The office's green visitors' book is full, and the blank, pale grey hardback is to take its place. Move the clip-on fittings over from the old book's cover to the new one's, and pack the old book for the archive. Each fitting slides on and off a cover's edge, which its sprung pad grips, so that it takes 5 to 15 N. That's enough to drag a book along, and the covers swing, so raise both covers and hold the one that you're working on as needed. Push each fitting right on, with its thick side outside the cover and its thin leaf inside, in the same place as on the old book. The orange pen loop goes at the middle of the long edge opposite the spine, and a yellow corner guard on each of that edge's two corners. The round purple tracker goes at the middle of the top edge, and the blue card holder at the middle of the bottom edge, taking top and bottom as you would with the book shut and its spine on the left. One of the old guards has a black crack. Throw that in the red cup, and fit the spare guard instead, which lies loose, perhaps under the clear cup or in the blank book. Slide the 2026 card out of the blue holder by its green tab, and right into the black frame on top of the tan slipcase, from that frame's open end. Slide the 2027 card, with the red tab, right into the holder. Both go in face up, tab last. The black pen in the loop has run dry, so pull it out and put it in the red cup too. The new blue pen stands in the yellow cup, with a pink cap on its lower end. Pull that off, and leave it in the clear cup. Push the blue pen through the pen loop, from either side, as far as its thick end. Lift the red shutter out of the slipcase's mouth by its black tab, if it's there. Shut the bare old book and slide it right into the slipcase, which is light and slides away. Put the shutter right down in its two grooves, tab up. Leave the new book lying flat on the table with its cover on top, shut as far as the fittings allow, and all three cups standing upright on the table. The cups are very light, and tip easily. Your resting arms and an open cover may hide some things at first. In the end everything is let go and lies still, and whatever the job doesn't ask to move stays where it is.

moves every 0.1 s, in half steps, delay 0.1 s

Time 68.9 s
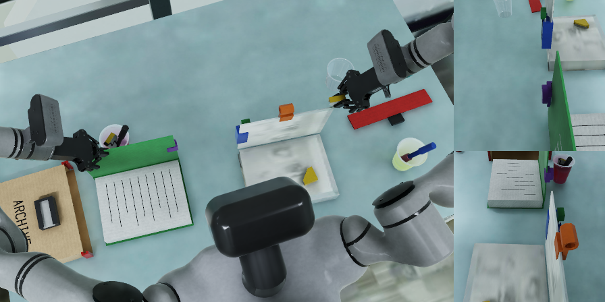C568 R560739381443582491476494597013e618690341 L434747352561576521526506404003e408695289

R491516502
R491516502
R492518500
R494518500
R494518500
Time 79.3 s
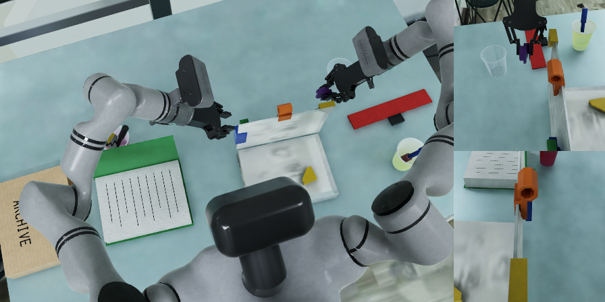C568 R560758395442581491475493597022e606693351 L504738369561577521526506404028e431701311

R522532448 L567504512
R518526462 L550502507
R507512483e505518485 L527500502
R502504494e497512497 L511498497
L502498499
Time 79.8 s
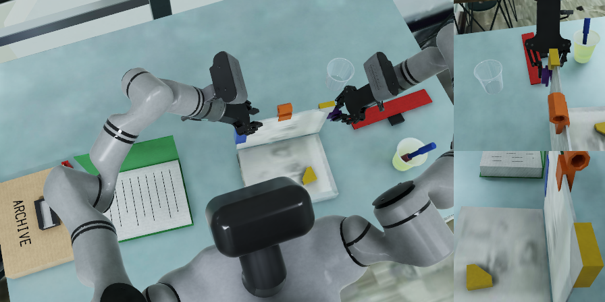C568 R565764386442581491476493597022e614699341 L517740372561577521525506403028e440700316

L502498499
L502498499
L505496497
L505496497
L502498499
L502498499
L503498497
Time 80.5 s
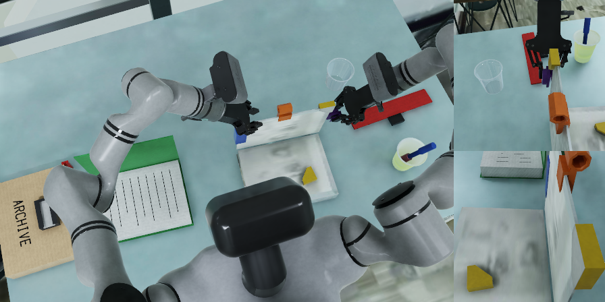C568 R564764386442581491476494597022e614699341 L516740372561577521525506403028e440701316

L503496497
L503498497
L503498497
L502498499
L502498499
L503498497
L503496497
L502498499
L502498499
L503498497
L505496497
L503496497
L502498499
L502498499
L503498497
R498500499 L518514501
R496500499498500499490 L532532505
L536536505498502499500
L534528504
L520514502
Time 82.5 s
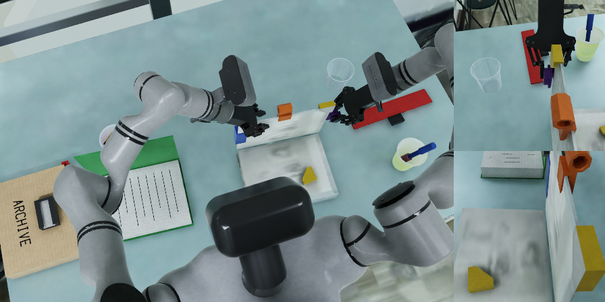C568 R564764386442581490476494597022e614699342 L521746373561577520525506403028e443703316

L509502498
L504496499
L505496497
L505498497
L502498499
L502496499
L503496497
L503496497
L502496499
L502498499
L502498499
L503496497
L503496497
L502498499
L502498499
L502498499
L502496499
L503496497
L503496497
L502496499
L502498499
L502498499
L503496497
L503496497
L502498499499500498473
L502498499499500498473
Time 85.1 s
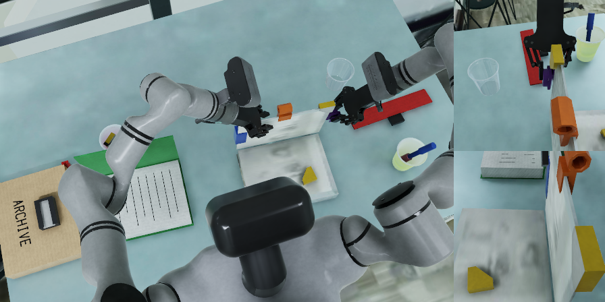C568 R564764386442581490476494597022e614699342 L523747374561577520525505403022e445703316

L502496499498500499484
L504496499
L504496499
L502496499
L502496499
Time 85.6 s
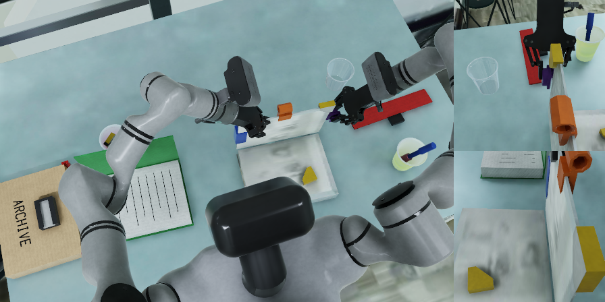C568 R564764386442581490476494597022e614699342 L523748373561577519525505403003e445703317

L502496499
R492500498 L502496499
R485500495 L502496499
R482500497 L502496499
R485502495 L502498499
R485502495
R485500495
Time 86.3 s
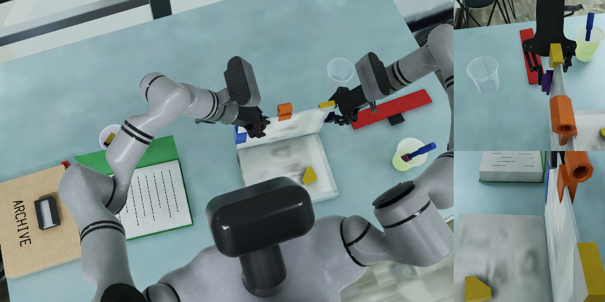C568 R560764385442581490476494597022e613700341 L523747373561577519525504403003e445703317

R485500495
R479500494 L504498501
R479498494 L504498501
R483498495 Le491492502
R485498495 Le491492502
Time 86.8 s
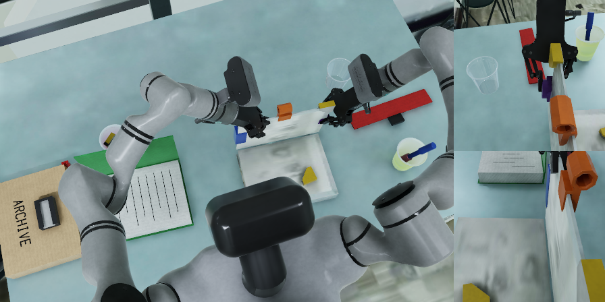C568 R557764384443581490476495597022e613701341 L523748373561577519525505403003e445703317

R487498496 L502496501
R487498496 L502496501
R485498495 L504498501
R487498496 L506498500
R487498494 L506496500
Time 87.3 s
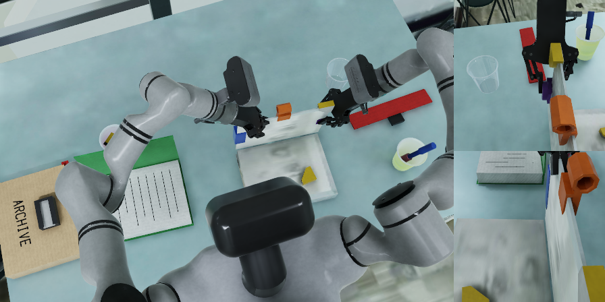C568 R556764384443582491476495597022e613702341 L522748373561577519525504403003e444702317

R487498494 L506496500
R500500500500500500490 L500500500
hold
hold
hold
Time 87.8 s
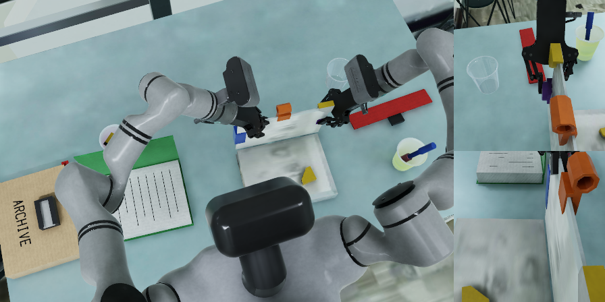C568 R556764384443582491476495597022e613701341 L522748373561577519525505403003e444702317

hold
R498500499500500500536 L500500500499500502526
R498500499500500500536 L500500500499500502526
R500500500500500500529 L500502500499500502520
R500500500500500500510 L496504501499500502505
L496504501
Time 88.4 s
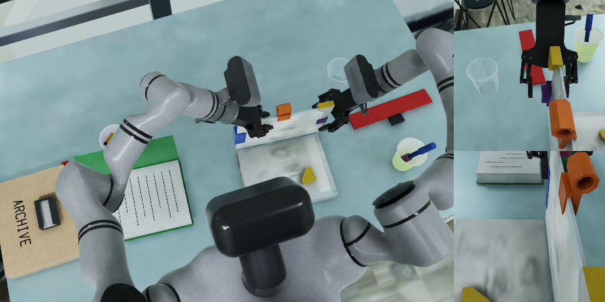C568 R556765384443582491476495597055e613701341 L523747373561577519525505403027e444701317

L496504499
L496504499
L496504501
L496504501
L496504499
R513480504 L481484494
R525462506 L466464490
R561472506505498489500 L431452487
R591492504509494478500 L407452484
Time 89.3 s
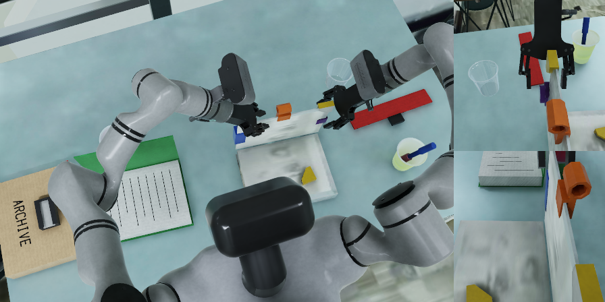C568 R559760385444582491476495597056e615699341 L519741372561577519524505403028e440700316

R610522496510492461500 L403482477
R612544490512490453500 L414510468
R556544454512488453500 L434522470
R500534423510490453500 L454520480
R455518413509486465500 L476512489
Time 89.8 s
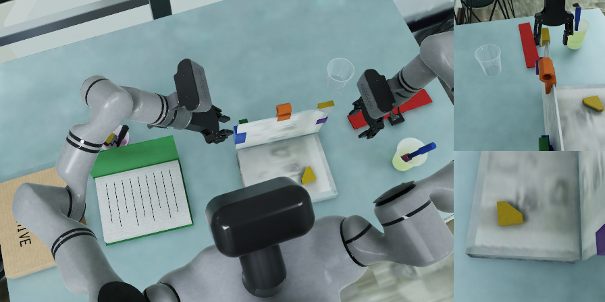C568 R578767379478597496467496594056e620694337 L500739365561577519524505403028e428700309

R438508421508488475500 L489506495
R436502435505492483500 L496502499
R443500447504492487500 L496504499
R459500464503494490500 L496504499
R468498476502494494500 L496504499
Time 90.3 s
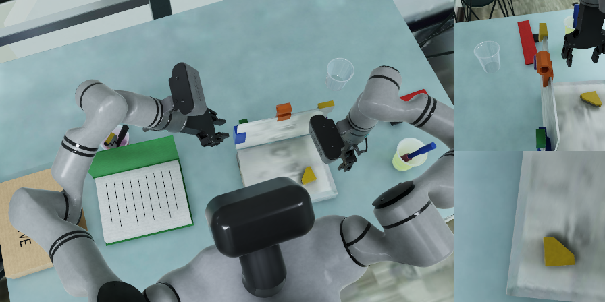C568 R565769360498600499462500592056e615697342 L498739364561577519524505403028e426701308

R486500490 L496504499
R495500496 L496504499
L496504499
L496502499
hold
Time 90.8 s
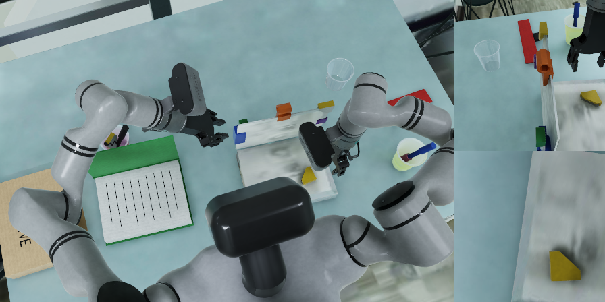C568 R562769358499600500460500592056e611699345 L498740364561577519525505403028e426701308

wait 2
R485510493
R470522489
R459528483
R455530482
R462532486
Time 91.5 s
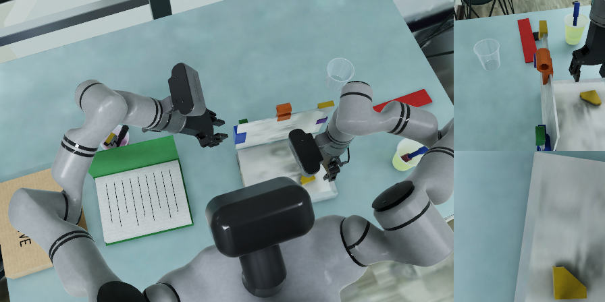C568 R556774356500600500460500592056e607702346 L498740364561577519525505403028e426701308

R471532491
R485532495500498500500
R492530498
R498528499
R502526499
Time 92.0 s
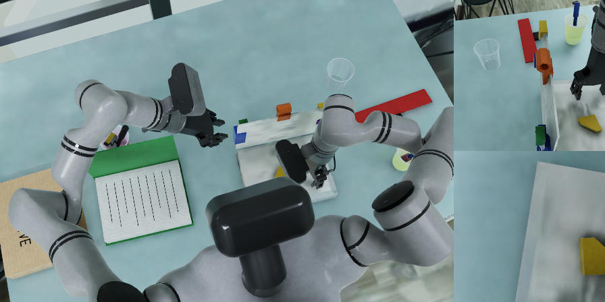C568 R551782354500600500458500591056e602708346 L498740364560577519525505403028e426701308

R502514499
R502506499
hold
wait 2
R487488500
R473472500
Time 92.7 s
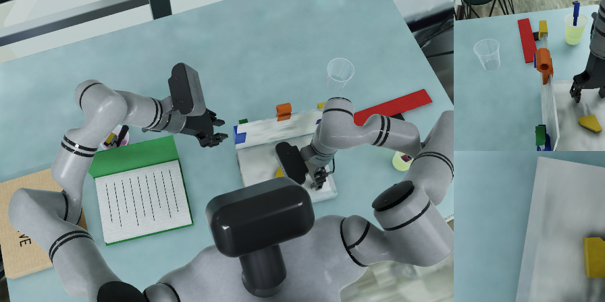C568 R551784354500600500459500591056e601709346 L498740364560577519525505403028e426701308

R454470501
R444478500500496500500
R439488500500494500500
R437496500
R456512499
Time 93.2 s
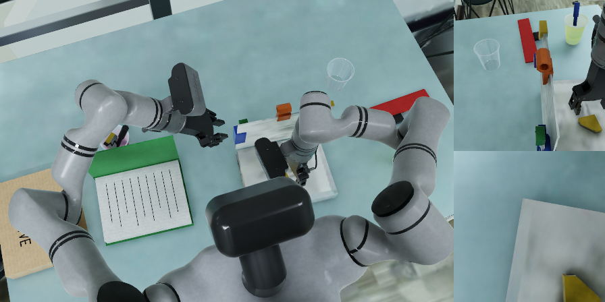C568 R538779354500600500458500591056e590709352 L498740364560577519525505403028e426701308

R473522500499496502500
R490524499
R496524499
R500516500
R500504500
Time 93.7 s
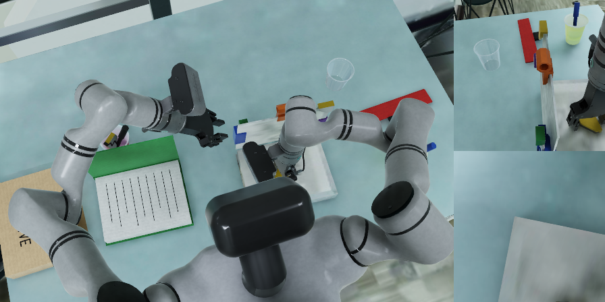C568 R534784354500600500456500590056e586711352 L498740364560577519525505403028e426701308

hold
hold
R500500500500502500460
R500500500500502500460
R500500500500500500460
